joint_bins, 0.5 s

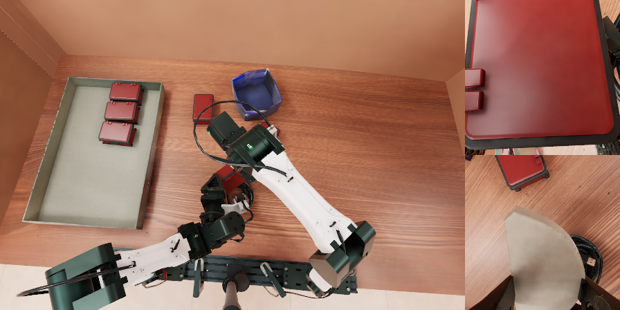R joints 45 107 106 -82 13 93, 296 -16 205, 25 -8 -97, -75 -65 -13, 45. L joints -62 77 22 11 -54 42, 250 68 104, 91 1 -41, -41 -18 -90, 72. Camera 74 20 893, 33 1 -94, 7 -100 1

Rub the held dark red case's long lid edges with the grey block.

99 107 87 147 120 110 0 135 114 132 103 141 95 85
